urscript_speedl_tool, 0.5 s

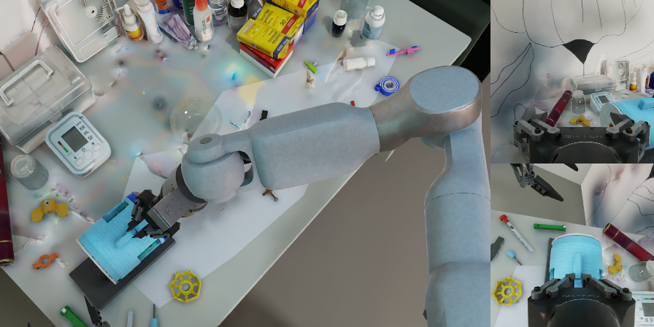R -212 1095 272, -57 81 -13, -64 -34 68, 12. L -331 1075 132, -43 22 87, 90 1 44, 102. Camera 1280, 0 94 35, 100 0 0

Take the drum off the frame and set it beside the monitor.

speedl(in_tool([-0.023, 0.003, -0.013, 0.01, -0.01, 0.00]), a=5) # right
rq_move(255) # right
speedl(in_tool([0.000, 0.000, 0.000, 0.00, 0.00, 0.00]), a=5) # left
rq_move(0) # left
